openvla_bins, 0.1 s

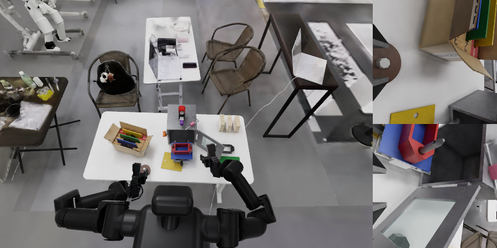R 124 210 1330, -23 -19 95, 96 -19 20, 39. L -292 314 1351, 3 -27 96, 100 6 -2, 40. Camera 1380, 2 -55 -83

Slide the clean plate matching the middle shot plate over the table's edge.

134 132 130 125 123 123 92 128 128 128 128 128 128 95
